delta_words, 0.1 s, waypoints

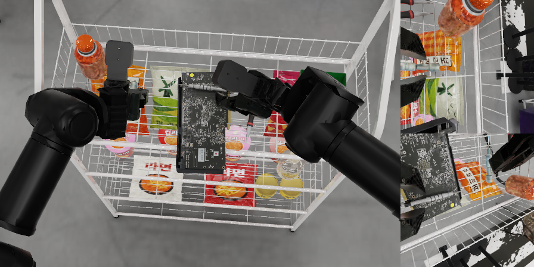R 49 996 478, -45 76 46, 38 -31 87, 23. L -158 1034 488, 0 82 57, 99 6 -9, 24. Camera 1090, 0 94 35, 100 0 0

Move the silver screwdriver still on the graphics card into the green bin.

R left 4 down 7 away 5 tipaway 2 ccw 9 tipright 2 open 1 L left 3 down 6 away 3 cw 2 tipright 3 open 2
